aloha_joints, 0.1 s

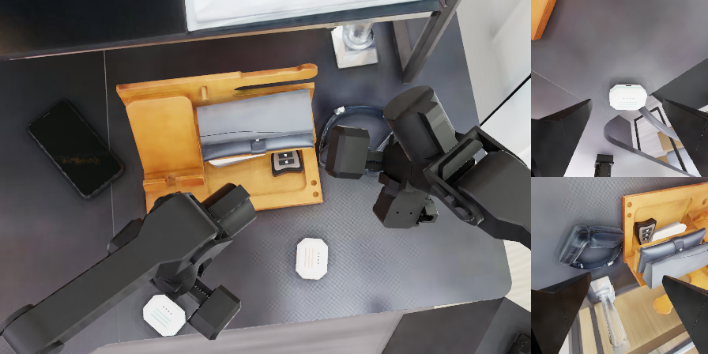R joints -17 84 61 -32 0 -136, 326 -206 148, 49 29 -82, 12 91 39, 85. L joints 4 126 102 -82 3 -9, 181 96 63, -20 21 -96, -75 -67 1, 83. Camera 100 -26 961, 25 -4 -97, -17 -99 0
[0.063, 2.199, 1.777, -1.439, 0.053, -0.155, 0.97, -0.301, 1.460, 1.066, -0.566, 0.005, -2.376, 0.98]

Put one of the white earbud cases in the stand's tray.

[0.057, 2.240, 1.815, -1.468, 0.073, -0.138, 0.93, -0.301, 1.460, 1.066, -0.566, 0.005, -2.376, 1.00]
